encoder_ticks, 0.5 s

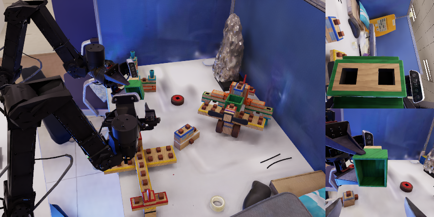R joints 5 105 36 72 -58 -7, 372 -114 160, 43 90 0, 90 -43 12, 72. L joints -28 112 51 59 35 -73, 382 -34 163, 41 -91 -2, -19 -10 98, 63. Camera 161 -819 740, 31 71 -63, 92 -40 0
2105,3246,2452,2865,1390,1973,72,1734,3322,2633,2723,2450,1218,63

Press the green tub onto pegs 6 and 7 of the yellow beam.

2105,3246,2452,2865,1390,1973,72,1705,3375,2632,2840,2402,1115,22
